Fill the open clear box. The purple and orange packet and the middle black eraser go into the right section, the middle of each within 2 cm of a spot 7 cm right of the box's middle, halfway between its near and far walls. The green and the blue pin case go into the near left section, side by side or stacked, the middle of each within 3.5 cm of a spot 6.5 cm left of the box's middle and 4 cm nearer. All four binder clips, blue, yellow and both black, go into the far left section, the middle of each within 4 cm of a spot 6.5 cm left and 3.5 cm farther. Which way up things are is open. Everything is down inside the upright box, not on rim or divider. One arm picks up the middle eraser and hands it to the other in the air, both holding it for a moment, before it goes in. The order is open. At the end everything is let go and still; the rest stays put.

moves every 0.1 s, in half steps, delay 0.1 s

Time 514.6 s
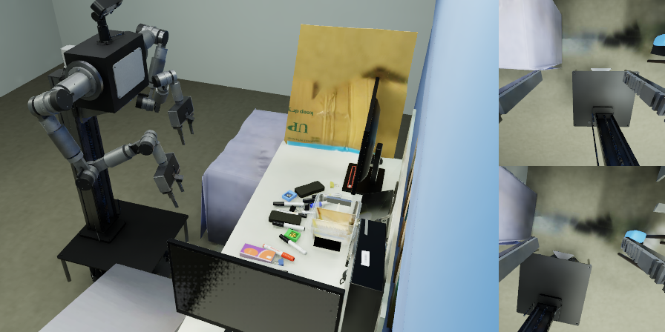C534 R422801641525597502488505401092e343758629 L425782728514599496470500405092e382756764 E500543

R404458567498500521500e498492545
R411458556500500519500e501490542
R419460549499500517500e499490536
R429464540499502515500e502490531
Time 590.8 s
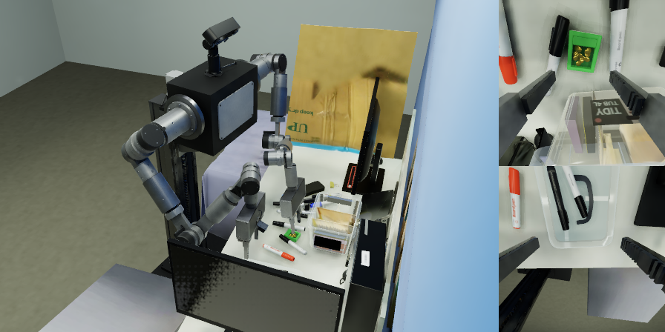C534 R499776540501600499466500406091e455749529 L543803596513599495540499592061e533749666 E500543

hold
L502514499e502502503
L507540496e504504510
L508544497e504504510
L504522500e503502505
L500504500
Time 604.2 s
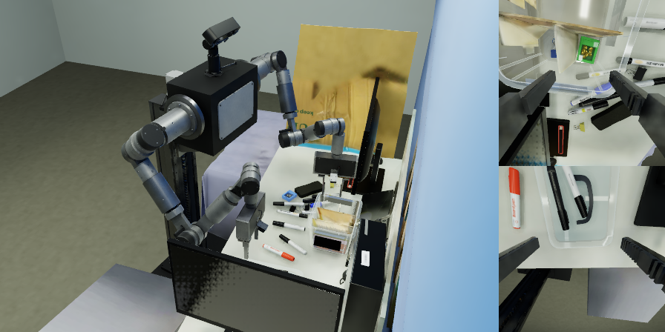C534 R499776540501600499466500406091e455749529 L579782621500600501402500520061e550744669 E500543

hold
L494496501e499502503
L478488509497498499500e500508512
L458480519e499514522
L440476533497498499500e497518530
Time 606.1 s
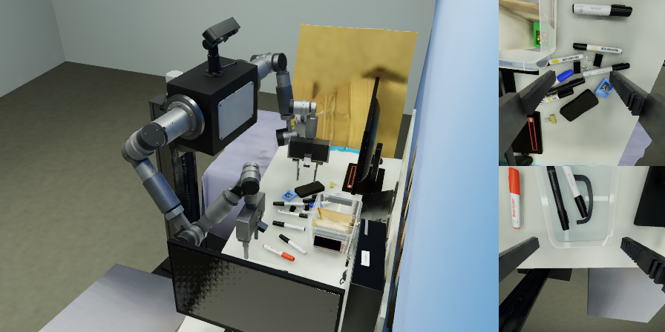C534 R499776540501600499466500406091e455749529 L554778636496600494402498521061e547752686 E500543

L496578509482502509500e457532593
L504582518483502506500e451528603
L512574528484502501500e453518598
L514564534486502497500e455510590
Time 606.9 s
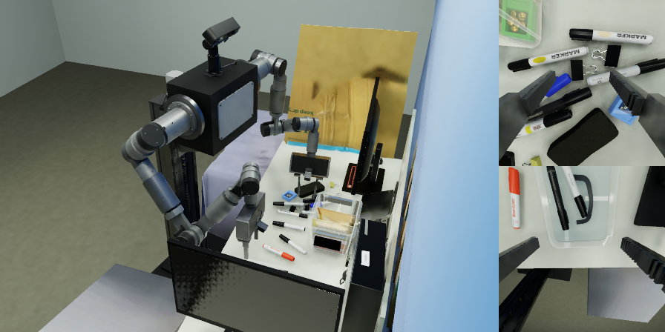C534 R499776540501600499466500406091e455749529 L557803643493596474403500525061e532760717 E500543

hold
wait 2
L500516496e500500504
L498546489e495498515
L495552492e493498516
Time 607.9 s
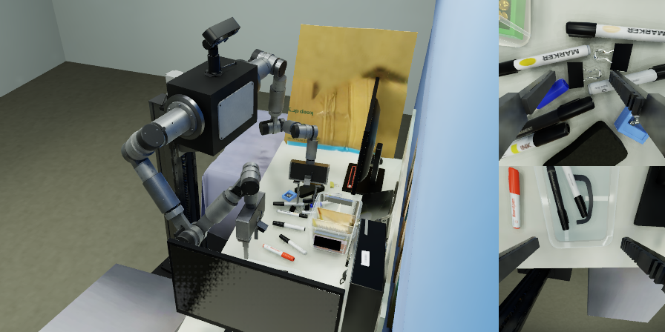C534 R499776540501600499466500406091e455749529 L557811641493596473403500525061e531759720 E500543

hold
L499500498500500500490
L497502499500500500490
L499506498500500500495
L499508498
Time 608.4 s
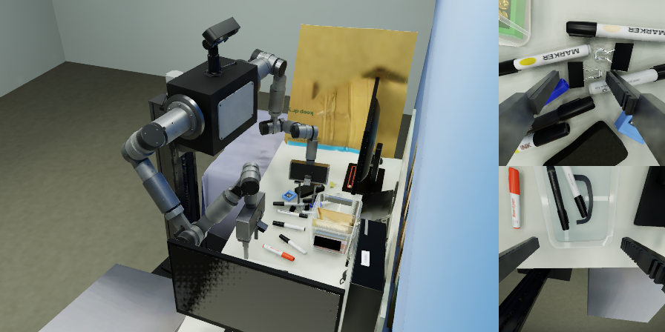C534 R499776540501600499466500406091e455749529 L557811641493596474403500524053e531759720 E500543

L499508498
L498508497
L498508497
L499508498
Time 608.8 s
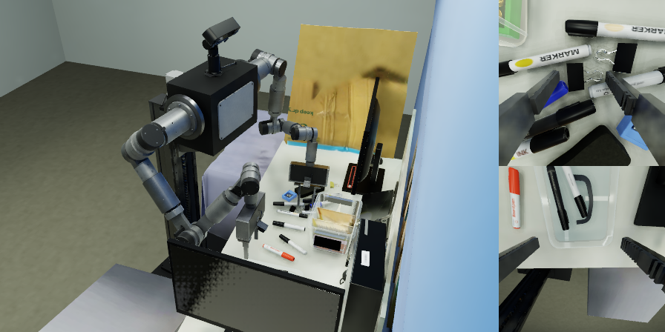C534 R499776540501600499466500406091e455749529 L557813641494596473403500524052e530759720 E500543

L501506497
L499504498
L499506498
L501506497
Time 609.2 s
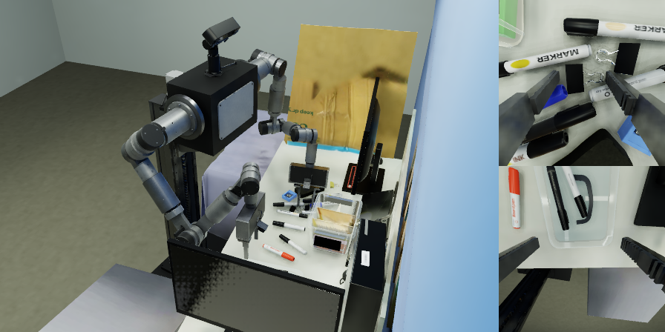C534 R499776540501600499466500406091e455749529 L557814641493596474403500524052e530760720 E500543

L501506497
L499506498
L499506498
L499506498
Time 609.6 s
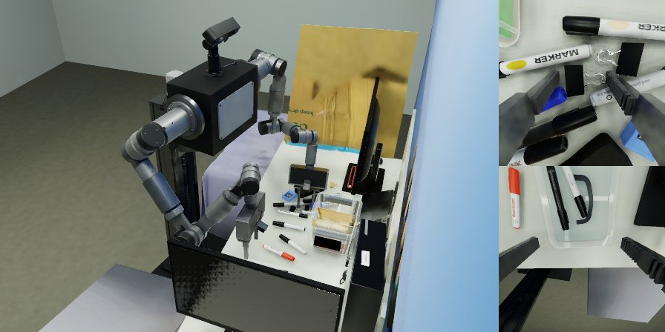C534 R499776540501600499466500406091e455749529 L557816640493596474403500525052e530760720 E500543

L497504499
L497504502
L497502502500500500460
L498500501500500500460
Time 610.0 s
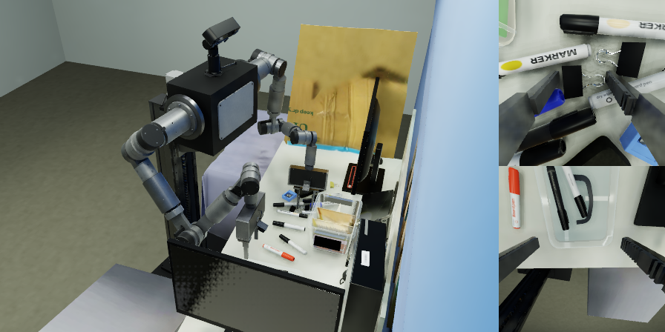C534 R499776540501600499466500406091e455749529 L556817640493596474403500524048e529760720 E500543

L500500500500500500460
L500500500500500500460
L500498500500500500460
hold
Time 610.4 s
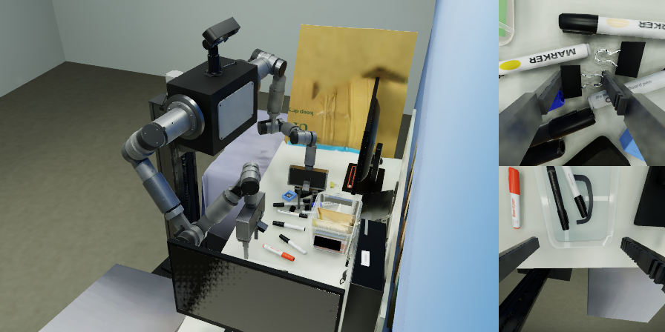C534 R499776540501600499466500406091e455749529 L556817640493596474403500524043e529760720 E500543

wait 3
L501474497e509500492
L501424497e528498480
L501418502e531496481
L503460501e515498490
L500492500
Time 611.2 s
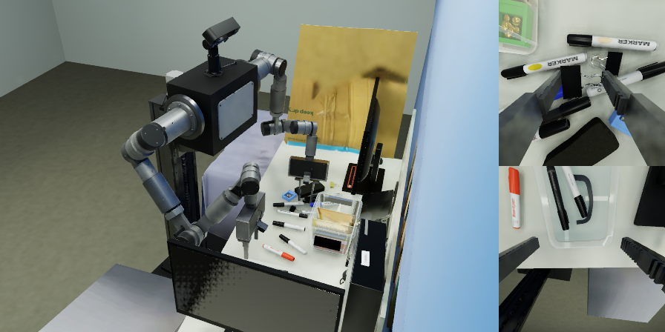C534 R499776540501600499466500406091e455749529 L556805640493596473403500524043e533759718 E500543

hold
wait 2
L501494497502506499490e506500491
L498476489503520498490e522498472
L495454480504540495490e541494449
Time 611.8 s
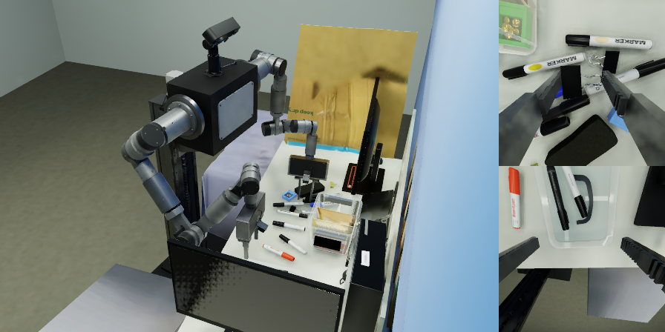C534 R499776540501600499466500406091e455749529 L555803640492597475404500529043e535759715 E500543

L495438480506556491490e554486431
L502426485509564488490e562478421
L509420492510566486490e562470419
L513424499511562484490e555466426
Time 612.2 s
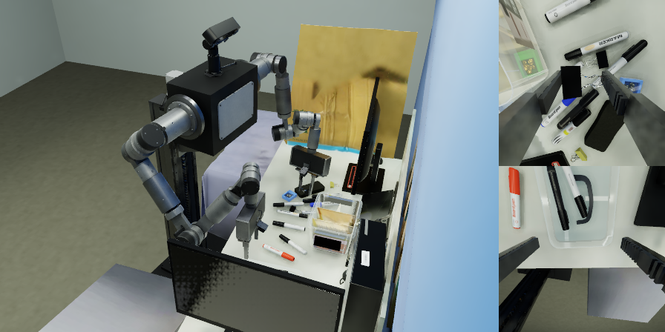C534 R499776540501600499466500406091e455749529 L555790637490598485425503566043e545756702 E500543

L515438502509548485490e542470443
L512462504506530491490e527480464
L506486501502512496490e509492488
hold
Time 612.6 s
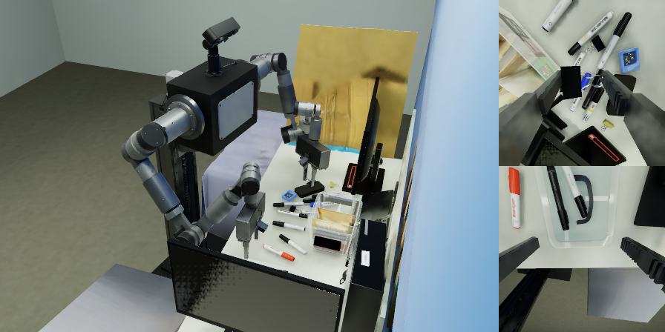C534 R499776540501600499466500406091e455749529 L557779637496600493449504586043e554751691 E500543

hold
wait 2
L504500495e502498496
L518502484502504499490e510492489
L535504469503512498490e521482480
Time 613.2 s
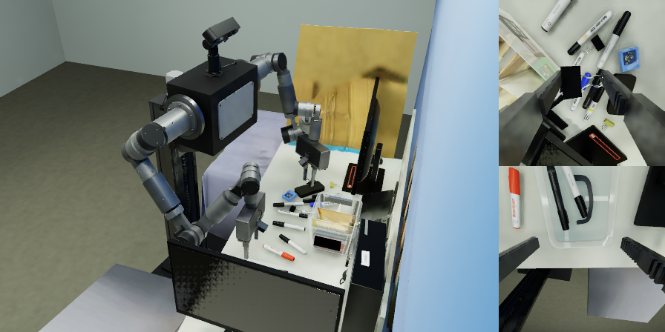C534 R499776540501600499466500406091e455749529 L558780637496600494450503587043e554750690 E500543

L549506458502516496490e529474475
L564506451504516495490e534468472
L573506447504518495490e537462465
L579504446504520495490e539458464
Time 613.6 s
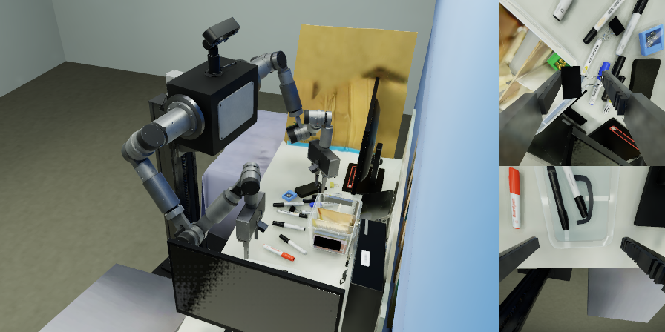C534 R499776540501600499466500406091e455749529 L569782628498600498461501592043e560744684 E500543

L580502450502518496490e537454465
L579498456502516496490e534454467
L569496464502516496490e529456470
L558494471502514499490e525462475
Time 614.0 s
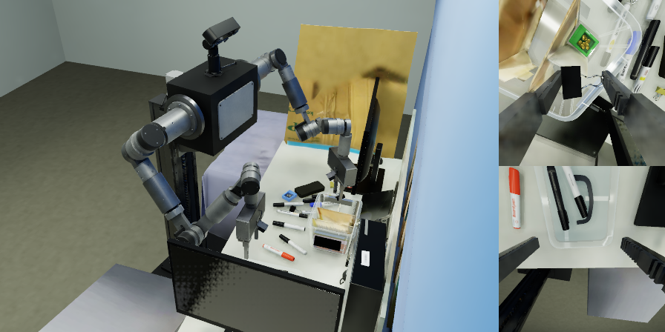C534 R499776540501600499466500406091e455749529 L586782618500600501475499597043e568736677 E500543

L544494480500510500490e517470482
L528496488e510482489
L508498495e502494496
hold
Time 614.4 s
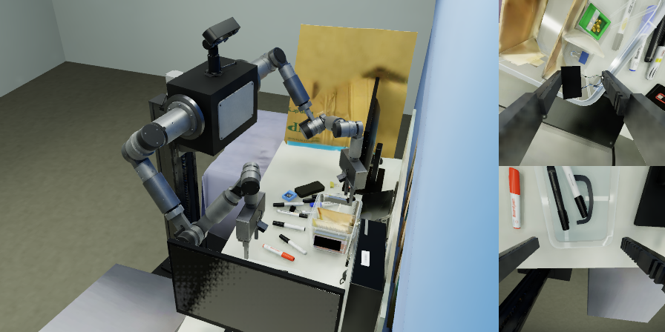C534 R499776540501600499466500406091e455749529 L594782614501600501481499598043e571730674 E500543

hold
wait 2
L507506493
L513514487
L511510488
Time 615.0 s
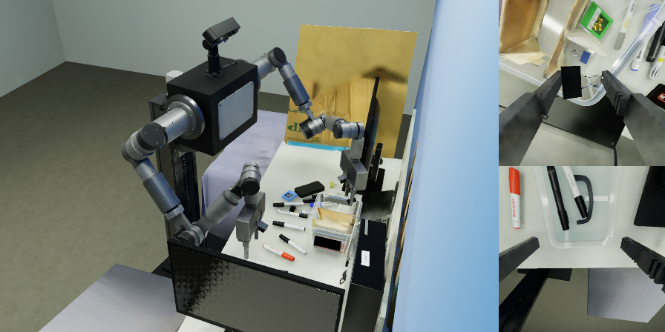C534 R499776540501600499466500406091e455749529 L595783613500600501481499598043e571730673 E500543

L504516495
L499524498
L497526499
L498528501
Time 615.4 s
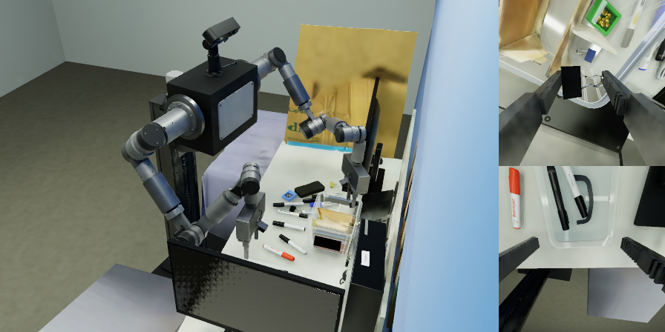C534 R499776540501600499466500406091e455749529 L596786611501600500481500598043e571730673 E500543

L498528501
L498528501
L497526499
L497524499
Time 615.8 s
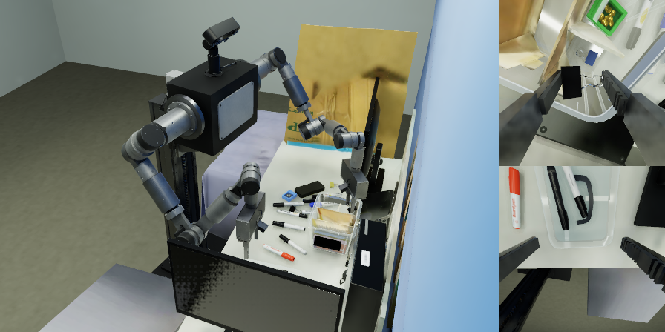C534 R499776540501600499466500406091e455749529 L596792611501600500481500598043e570732674 E500543

L498514501
L498512501
L498518501
L498520501
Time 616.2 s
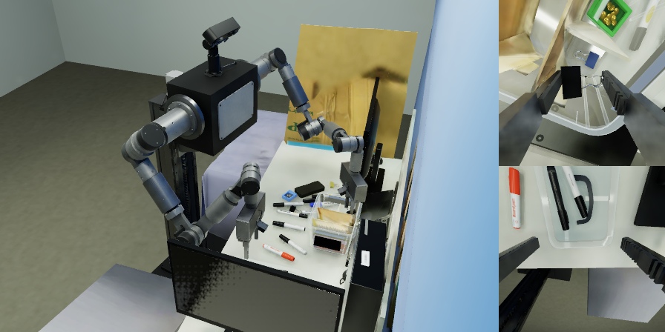C534 R499776540501600499466500406091e455749529 L595796611501600500481500598043e569733674 E500543

L500516500
L500514500
L498514501
L497512499
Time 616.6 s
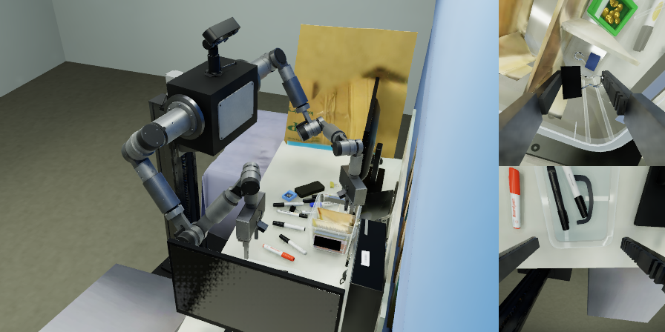C534 R499776540501600499466500406091e455749529 L595800611501600500481500598043e568734674 E500543

L499510498
L500510500
L498510501
L498508501
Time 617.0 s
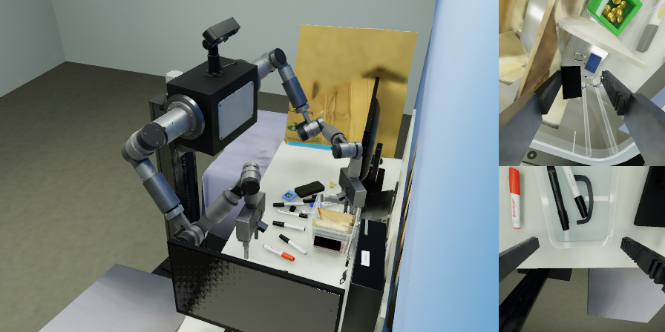C534 R499776540501600499466500406091e455749529 L595802611501600500481500598043e568734675 E500543

L500508500
L500508500
L498506501
L498506501
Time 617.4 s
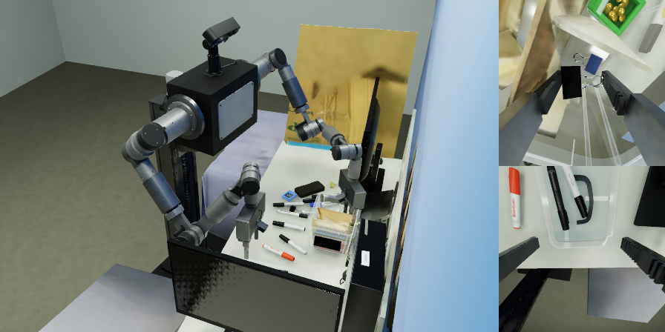C534 R499776540501600499466500406091e455749529 L595804611501600500481500598043e567735675 E500543

L500508500
L500508500
L500506500
L499506498
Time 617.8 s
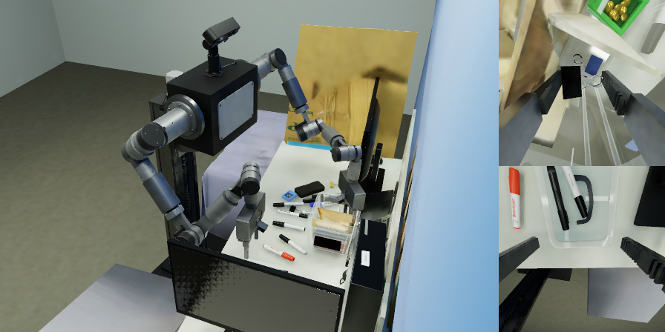C534 R499776540501600499466500406091e455749529 L595805611501600500481500598043e567735675 E500543

L499508498
L498506501
hold
hold
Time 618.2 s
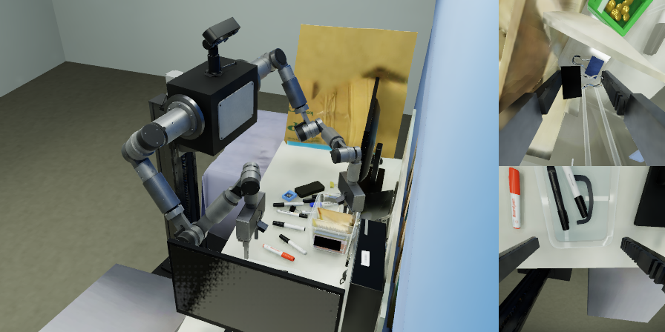C534 R499776540501600499466500406091e455749529 L595807611501600500481500598043e567735675 E500543

hold
hold
L500498500500500500514
hold
hold
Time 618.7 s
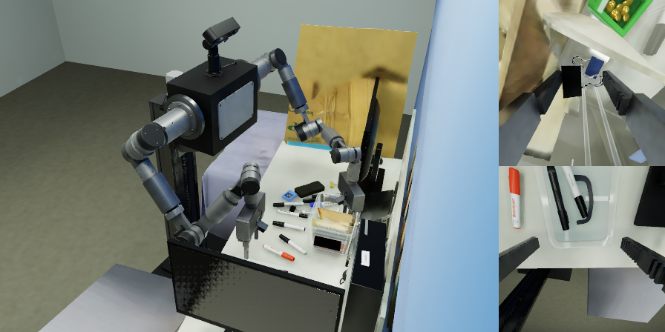C534 R499776540501600499466500406091e455749529 L595807611501600500481500598050e566735675 E500543

L500500500500500500491
L500500500500500500490
L500500500500500500495
hold
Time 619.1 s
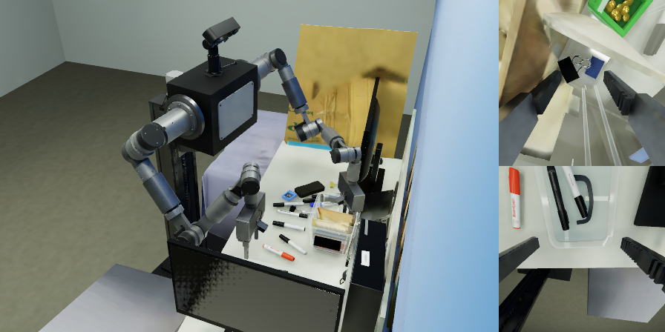C534 R499776540501600499466500406091e455749529 L595807611501600500481500598048e567735675 E500543

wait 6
L502468499e508492497
L504398502e521476492
L505352511e530464491
L507380515e525468491
